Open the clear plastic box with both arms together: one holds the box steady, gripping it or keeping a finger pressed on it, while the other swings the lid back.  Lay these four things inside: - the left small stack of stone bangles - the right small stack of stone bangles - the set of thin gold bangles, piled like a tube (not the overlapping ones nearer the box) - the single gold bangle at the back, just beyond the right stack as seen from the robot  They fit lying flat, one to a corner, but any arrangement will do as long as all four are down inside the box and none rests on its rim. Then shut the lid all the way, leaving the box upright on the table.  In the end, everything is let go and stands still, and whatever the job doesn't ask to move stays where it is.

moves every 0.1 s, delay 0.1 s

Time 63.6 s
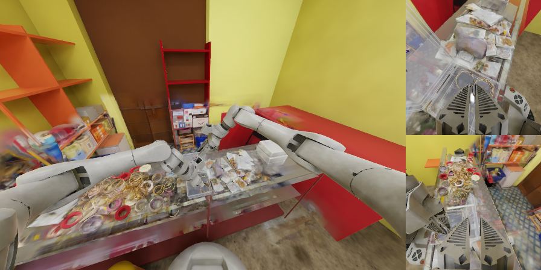C533 R493625387441581501494494600031e578566310 L500659358535589529563500423013e402555297 E500533

L474469505499498501500
L452480509500496501500
L438493511500494501500e470473474
L430499513500493501500e471474470
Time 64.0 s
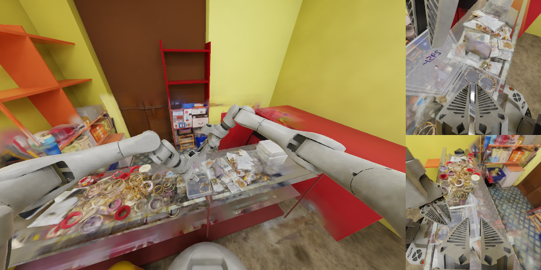C533 R493625387441581501495494600031e578566310 L485651360533590529567499425013e394547291 E500533

L430497515500493501500
L430497514500493500505
L430499513500492500505
L429500512500492501500
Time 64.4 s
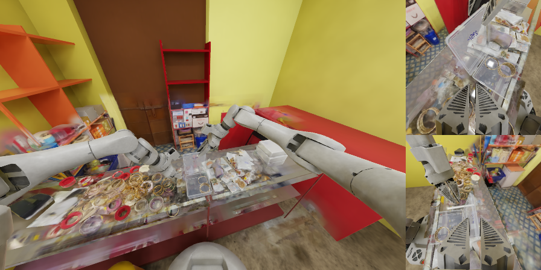C533 R493625387441581501494494600031e578566310 L462650364531590532572500431016e386539282 E500533

L430500511499493501500
L430500511499493500500
L430499512500493500500
L432501512500493500505e495498486
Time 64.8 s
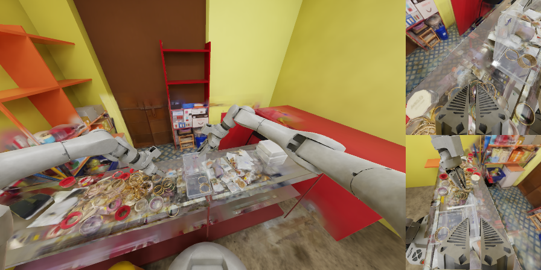C533 R493625387441581501494494600031e578566310 L435650369527590534578500437017e382534274 E500533

L435505511499493500505e497502490
L459517498497495500500
L481515498
L496508499
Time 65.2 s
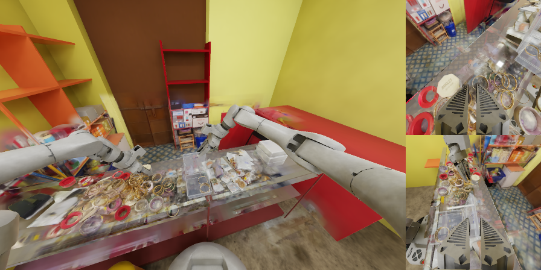C533 R493625387441581501494494600031e578566310 L414653373524590536582500443021e381534270 E500533

L500503500
hold
hold
hold
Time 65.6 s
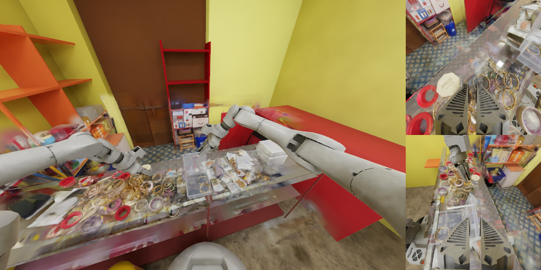C533 R493625387441581501494494600031e578566310 L414654373524590535582500443021e381535271 E500533

L501506501
L503513503
L506520505
L506523508
L506521508
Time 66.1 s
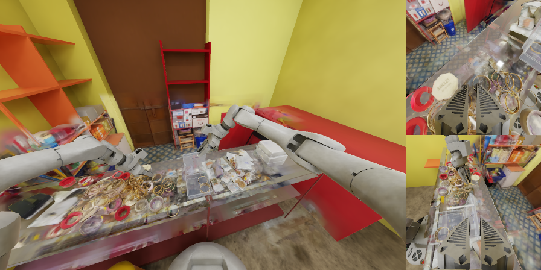C533 R493625387441581501494494600031e578566310 L415659374524590535582500443021e382537273 E500533

L506518507
L503510504
L501504502
L499501501501500500495
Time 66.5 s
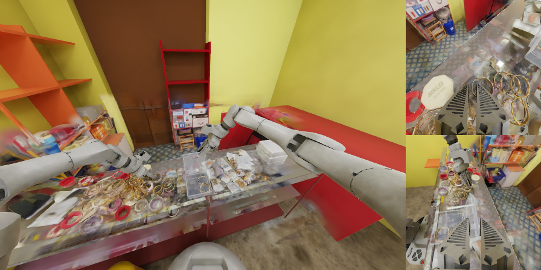C533 R493625387441581501494494600031e578566310 L417665376525590535582499443021e384541276 E500533

L499500501501500500495
L499500500500499501495
L499500500500499501495
L502499500500500499495
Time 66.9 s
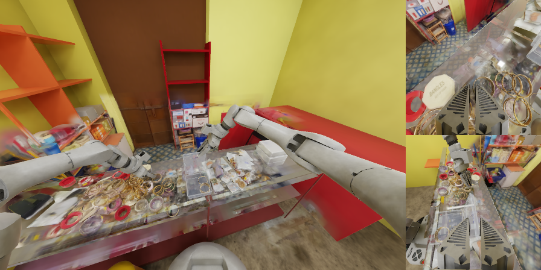C533 R493625387441581501494494600031e578566310 L416665376524590536583501444012e384541276 E500533

L501499501500500499495
L500500500500500500495
L500500500500500500495
L500500500500500500495
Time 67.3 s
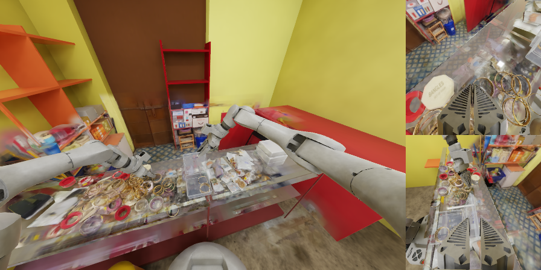C533 R493625387441581501494494600031e578566310 L417665376524590536582500443005e384541276 E500533

hold
hold
L500500500500500500509
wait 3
R501501497 L500491500500500500490
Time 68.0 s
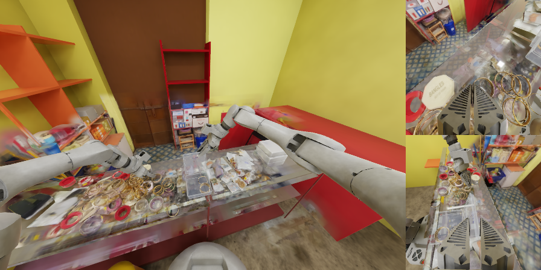C533 R493625387441581501494494600031e578566310 L417665376524590536582500443005e384541276 E500533

R503501494 L500482500
R504502492 L499470501
R505502492500502500500e520496497 L499462501
R503502494e518492499 L514465496500505500496
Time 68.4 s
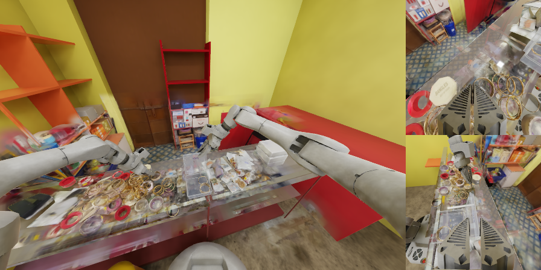C533 R493626385441581501494494600031e581567309 L417657376524590536583500444005e383538274 E500533

R505498502 L529472491500509500496
R502497503 L545486487500514500496
L553495486500517501496e503511505
L560501482500518501496e504516509
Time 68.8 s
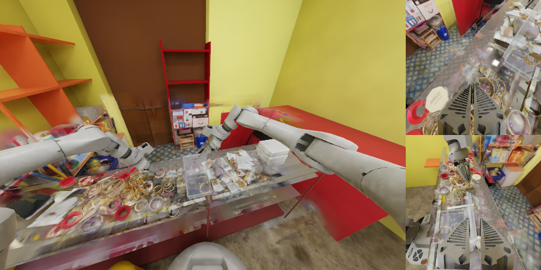C533 R494626384441581502496494600031e585565309 L430647373529590532574500432005e382535273 E500533

Re506491503 L562510475498519500496
Re507489503 L561507477499519500496
R502495505 L561501483500518500496
L561499483500519500496
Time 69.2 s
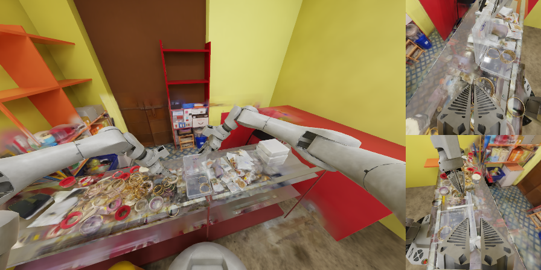C533 R494625384441581503496494600031e586563310 L457649363537590522552500414005e386541280 E500533

L562499484501519500496
R499502499 L562500485501518500496e518518524
Re505491502 L561502484501518500496e521519526
Re505490503 L541505488500512499496
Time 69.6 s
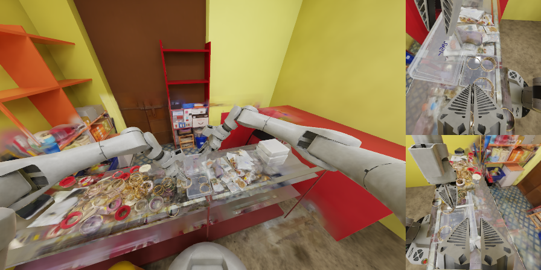C533 R494627383441581501495495600031e587562310 L480650357541590512529500404005e391546287 E500533

R502496504 L519505495500506499496
L504503503
L501502502
L500500502
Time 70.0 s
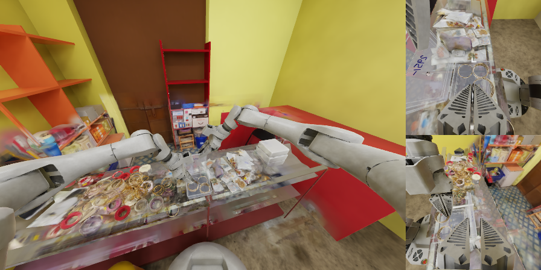C533 R494625384441581503496494600031e588560310 L485651355542590510524499403005e394548291 E500533

hold
hold
hold
hold
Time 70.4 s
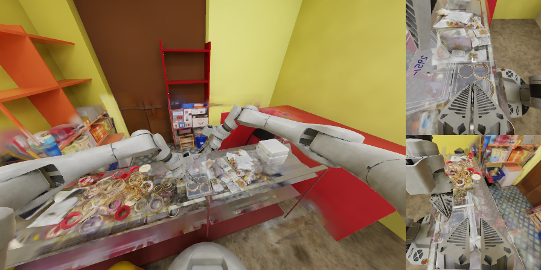C533 R494626384441581502496494600031e588560310 L485651355542590510524500403005e394549291 E500533

L500505501
L500509502
L500514501
L500517499
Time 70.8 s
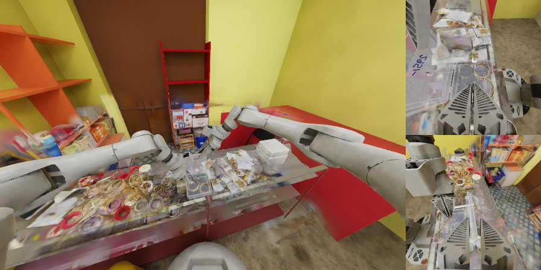C533 R494626384441581502496494600031e588560310 L485653356542590510523500403005e394549291 E500533

L500518497
L499518496
L499516496
L499514496
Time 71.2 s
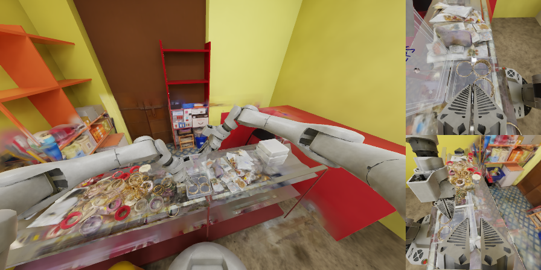C533 R494626384441581502496494600031e588560310 L485660355542590510523500403005e395552291 E500533

L499512497
L499510497
L499508498
L499506499
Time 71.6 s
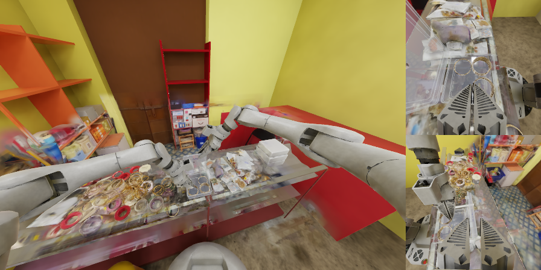C533 R494626384441581502496494600031e588560310 L485663354542590510523500403005e395553290 E500533

L499504500
L500503500
L500502500500500501514
L499502500500500501510
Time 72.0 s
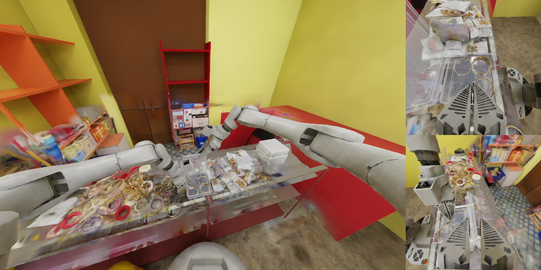C533 R494626384441581502496494600031e588560310 L485664354542590510523500403005e395554290 E500533

L499501500500500500508
hold
hold
hold
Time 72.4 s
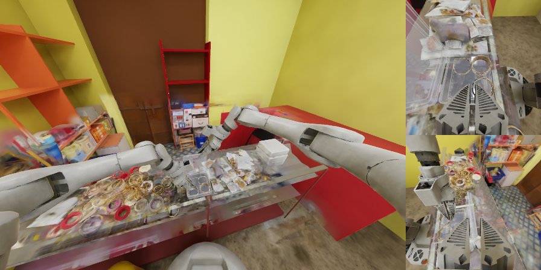C533 R494626384441581502496494600031e588560310 L485664354542590510523500403014e395553290 E500533

hold
L500492500
L500483500
L496469498500498500500
L491461497499496500500
L472473495500488500505
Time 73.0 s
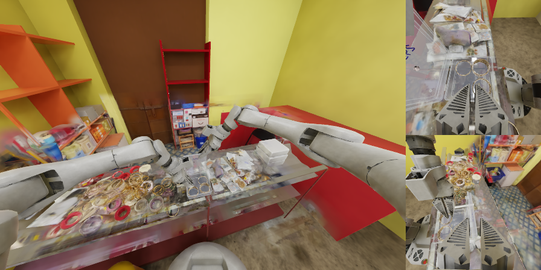C533 R494626384441581502496494600031e588560310 L484656354542590511525500403014e392550288 E500533

L456486492500481500505
L443503483498477501508
L439508480497475501506
L438510479497475501508
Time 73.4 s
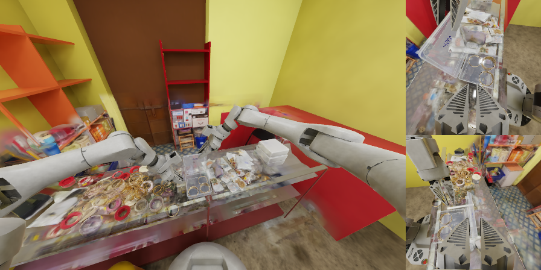C533 R494626384441581502496494600031e588560310 L467648354539589524550501414020e384543275 E500533

L439509480497476501506e488472459
L441509483498476501508e494476461
L444519474496477501506
L462527472494484500500
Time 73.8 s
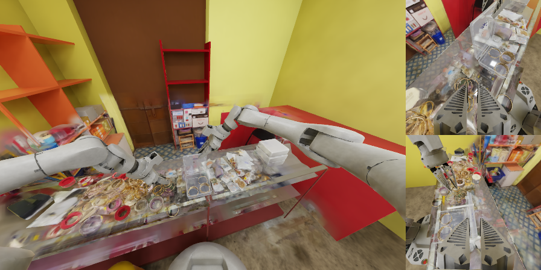C533 R494626384441581502496494600031e588560310 L445645353529588537575503434030e380535260 E500533

L476529472494489500500e498514479
L489526475494495500500e498515488
L499516483496499499500
L500504496
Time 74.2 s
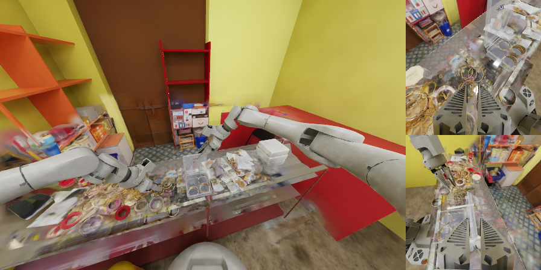C533 R494626384441581502496494600031e588560310 L437652347524590536582501443031e379537253 E500533

L501502498
hold
hold
hold
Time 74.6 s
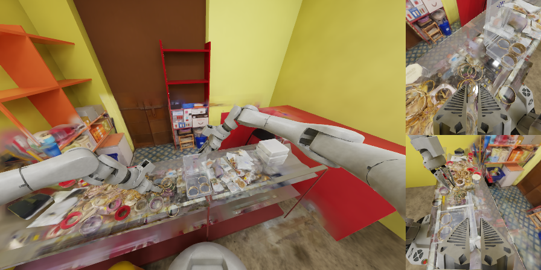C533 R494626384441581502496494600031e588560310 L437653346525590535582500443031e379537253 E500533

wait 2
L501506501
L501512501
L502516504e500531497
L502519505e501538496
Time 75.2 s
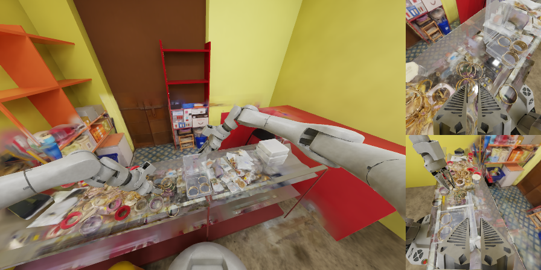C533 R494626384441581502496494600031e588560310 L437656346524590535582500443031e379540253 E500533

L506520500
L505516500
L502508502
L502502502e501509499
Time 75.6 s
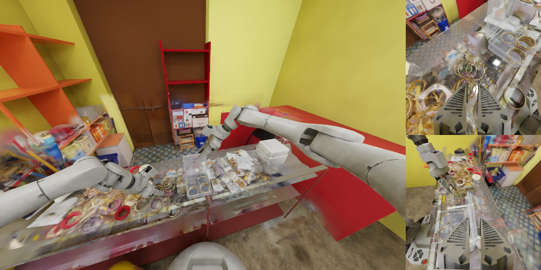C533 R494626384441581502496494600031e588560310 L438663347524590535582500443031e380549253 E500533

L501500501500500500495e501507498
L501501498499500500495
L501502497499500500495
L500501498500500500495
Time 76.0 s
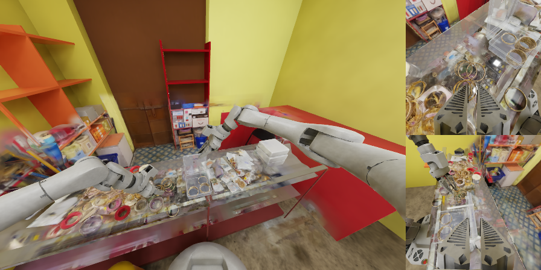C533 R494626384441581502496494600031e588560310 L438663347525590536582500443025e380551252 E500533

L500501498500500500495
L501501499500500500495
L500501499500500500495
L500501499500500500495
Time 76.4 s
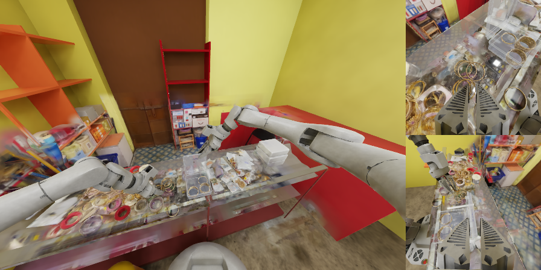C533 R494626384441581502496494600031e588560310 L438663347525590536582500443021e380551252 E500533

L500500499500500500495
L500500499500500500509
hold
hold
